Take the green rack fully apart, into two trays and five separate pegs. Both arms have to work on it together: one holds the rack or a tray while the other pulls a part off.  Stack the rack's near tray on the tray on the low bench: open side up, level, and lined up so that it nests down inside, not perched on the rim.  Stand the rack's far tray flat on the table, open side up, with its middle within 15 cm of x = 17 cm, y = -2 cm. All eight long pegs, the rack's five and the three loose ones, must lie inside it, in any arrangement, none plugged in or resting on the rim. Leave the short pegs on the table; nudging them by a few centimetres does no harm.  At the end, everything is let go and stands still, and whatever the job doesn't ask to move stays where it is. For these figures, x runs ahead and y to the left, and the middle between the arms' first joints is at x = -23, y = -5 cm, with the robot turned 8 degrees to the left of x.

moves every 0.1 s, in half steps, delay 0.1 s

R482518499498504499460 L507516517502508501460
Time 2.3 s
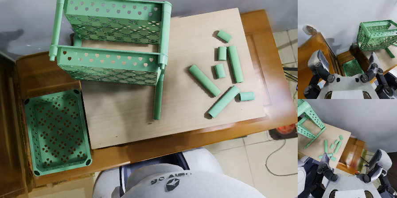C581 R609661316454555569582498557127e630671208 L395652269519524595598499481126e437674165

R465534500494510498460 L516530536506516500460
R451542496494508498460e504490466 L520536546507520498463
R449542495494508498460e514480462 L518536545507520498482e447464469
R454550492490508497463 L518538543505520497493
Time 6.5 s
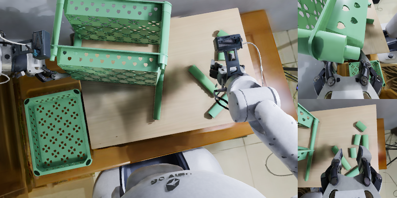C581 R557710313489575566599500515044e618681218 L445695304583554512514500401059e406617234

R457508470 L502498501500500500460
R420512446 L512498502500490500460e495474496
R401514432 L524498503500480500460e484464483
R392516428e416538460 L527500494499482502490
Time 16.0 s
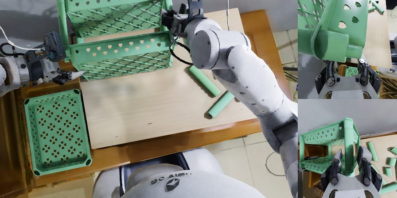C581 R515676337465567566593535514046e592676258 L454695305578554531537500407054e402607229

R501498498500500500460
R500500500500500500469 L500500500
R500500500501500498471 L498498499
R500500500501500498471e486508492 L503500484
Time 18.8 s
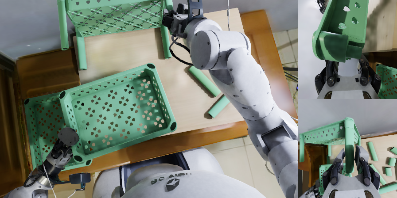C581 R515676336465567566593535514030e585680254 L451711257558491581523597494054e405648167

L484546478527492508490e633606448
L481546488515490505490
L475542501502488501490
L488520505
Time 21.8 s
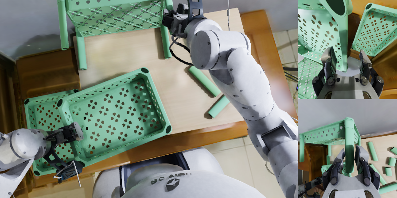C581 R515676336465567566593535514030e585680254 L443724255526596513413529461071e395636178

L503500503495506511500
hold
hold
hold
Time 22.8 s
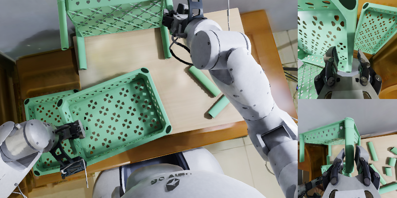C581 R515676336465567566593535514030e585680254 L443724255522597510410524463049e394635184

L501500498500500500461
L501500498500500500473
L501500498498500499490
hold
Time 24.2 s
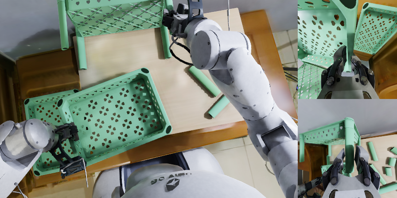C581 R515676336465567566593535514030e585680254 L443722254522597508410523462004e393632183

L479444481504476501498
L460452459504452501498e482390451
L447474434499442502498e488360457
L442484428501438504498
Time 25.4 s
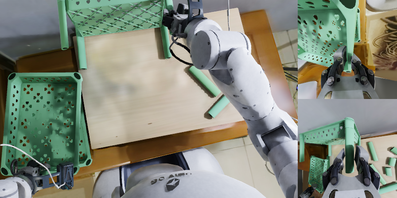C581 R515676336465567566593535514030e585680254 L422720227496597524511524404004e393598175

L483620480498474499498
L491628489498492499498
L491628495
L493626496
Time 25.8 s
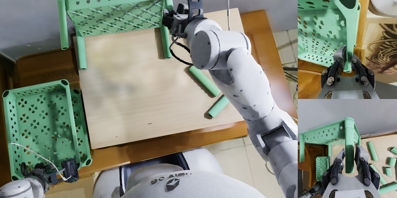C581 R515676336465567566593535514030e585680254 L419742224494597523521524405004e392617174

L492610498
L492592498
L493566504
L494548505e521546492
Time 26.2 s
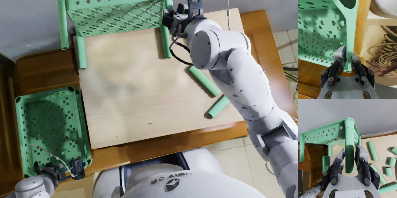C581 R515676336465567566593535514030e585680254 L419764223494597522521523405004e396636173

L496524507e513526491
L497506503
L496498505
L496496505
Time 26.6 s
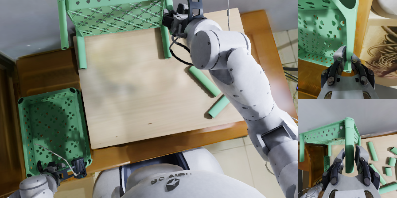C581 R515676336465567566593535514030e585680254 L419768223494597522522523405004e399641172

L496496505
L496496505
L496496505
L496496505
L499498504
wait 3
L501510504502502501498
L500522506
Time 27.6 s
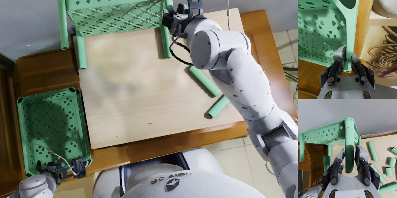C581 R515676336465567566593535514030e585680254 L418768224494597523521523405004e399641172

L501526504
L499522504
L499520502
L500520500
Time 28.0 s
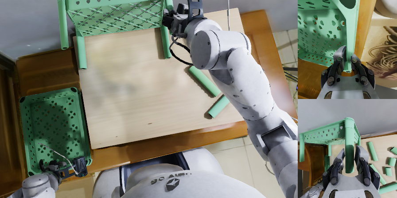C581 R515676336465567566593535514030e585680254 L418773225494597523521524405004e400645172

L500514500
L499504502
L501500502
hold
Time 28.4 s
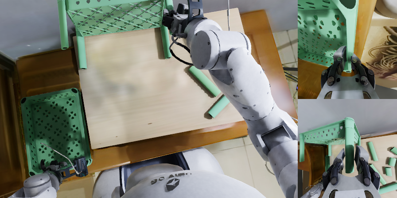C581 R515676336465567566593535514030e585680254 L418775224494597523521524405004e401647173

hold
R501482496 L501500502502500501538
R501464490 L501500502502500501538
R486458492504482501490 L501500498500500500527
R471466493504466501490 L501502496500500500508
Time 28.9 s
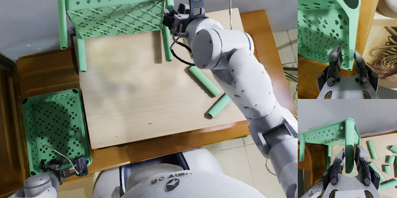C581 R514672334461567563592534520030e585678256 L418775225494597524521525405039e401646172

R468482501502458501490 L503474490
R463490504502454501490 L503448482
R463494505502454501490e523468534 L505420491500504487500
R461494505500452500490e529460542 L511404499499506477500
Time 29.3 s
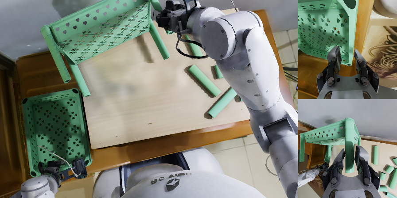C581 R507670333444567549582535546030e585676259 L419767223496597524521525405039e398639172

R468498509502454499490 L506386523502508459500
R463496505502452501490 L511378539501510442500
R460496502500452500490e497452545 L494374548501510442500
R459494504500452500490e495440551 L494374553503510440500
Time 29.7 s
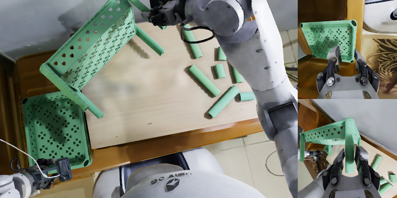C581 R497670332428566522555535576030e586667268 L424740229538590523523515404039e392619174

R464498508501452498490 L501378552503508442500
R463498505500452500490 L507382559502508444500
R460496502500452500490 L524390566504508447500
R460496502500454500490e451418544 L538396574503506449500
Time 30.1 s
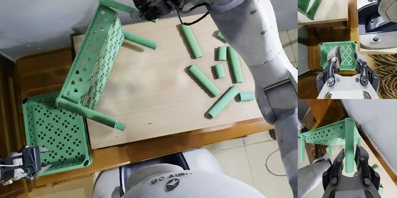C581 R490670332426567498528534590030e581657276 L428718238571568520521507402039e391616176

R470494503500468500490e469426534 L558408578504504453500
R487498509501482496490 L569418584504504459500
R493498504499490498490 L575428577503506463500
R494496500 L574432575504504466500
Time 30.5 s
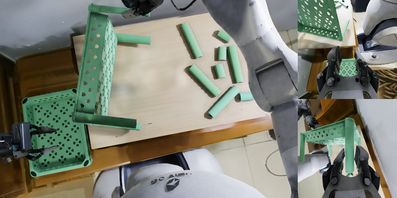C581 R485670333428567482508534594030e574646282 L441699252590541516518501402039e392627179

R498496501e520482508 L553452554503502476500
R498496499e526478510 L533468535503502484500
R507502504 L514488515500502494500
L505498506
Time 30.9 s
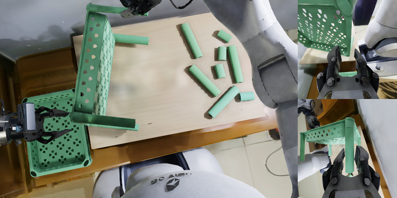C581 R485670333428567481507534594030e575642283 L450690262595526515516500401039e394634185

R498494499
R498494499
R498494499
R498494499
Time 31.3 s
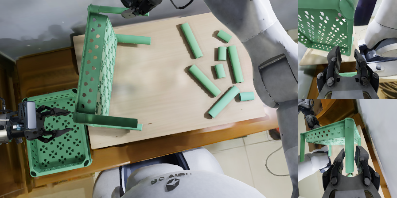C581 R485670333429568481508534594030e575642283 L451690262595526515515500401039e394634186

R498494499
R498494499
hold
hold
hold
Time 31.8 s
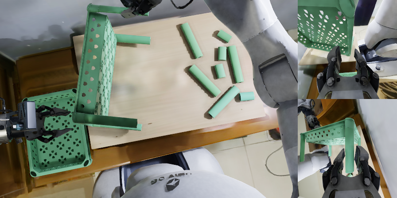C581 R485670333428567481507534594030e575642283 L451690262595526515515500401039e394635186

hold
L523508501499500496505
L544516505500500494505
L556518502
L553514504e502504513
L545508503e500498515
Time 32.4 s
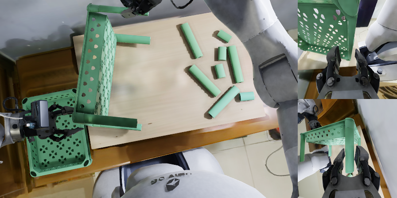C581 R485670333428567481507534594030e576642283 L460693264596523516516499401044e395638187

L537508501
L522504503
L508500500
hold
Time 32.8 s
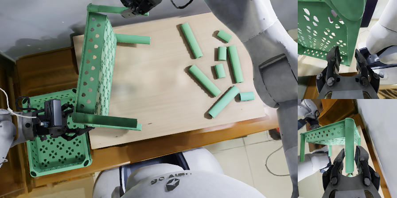C581 R485670333428567481507534594030e576642283 L465695264596523515515499401044e395639189

hold
L500500500502500501460
L500500500502500501460
L500498500500500500471
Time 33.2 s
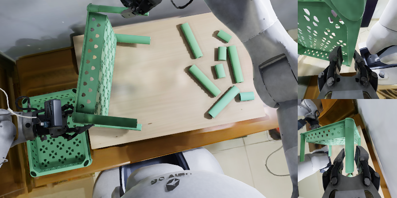C581 R485670333428567481507534594030e576641283 L465695264596523515516500401010e395638189

Re517482505 L500498500500500500490e493484508
Re520478508 Le493480510
R502504501
R515502498
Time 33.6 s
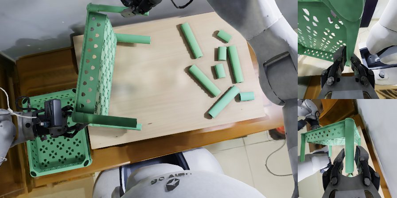C581 R485669333428567481507534594030e578639284 L465695264596523515516499401004e395637190

R532500497
R542502498e551494499
R542502500e552490499 Le495484509
R548504502 L497504497e495482511
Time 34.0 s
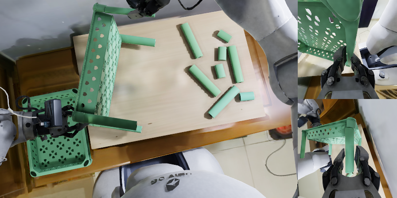C581 R491669331428566480507535593030e585639284 L466694265596522515516500401004e394636191

R548504502 L495506496
R541516496504498499490
R536530490506496500490e544500492 L501494504
R536568484511490497490e544512486 L501494502
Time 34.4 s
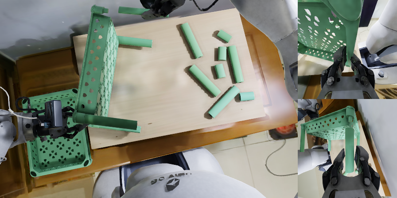C581 R499671331427566482506532594030e594640282 L465695264596524515515499401004e394634192

R538600478519484493490 L501494502
R538622470519482493490 L501496502e497486510
R539626468521480494490 L501496502e497486511
R540626466521480494490
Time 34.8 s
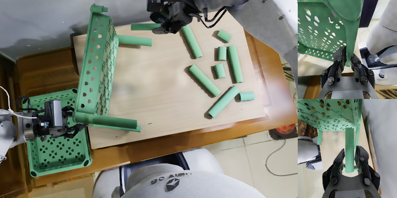C581 R506688328431571484496518598030e600644279 L465695264596523515516499401004e394633193

R538624464520480496490
R533612468516482496490
R527600473513486498490
R517578484509492498490
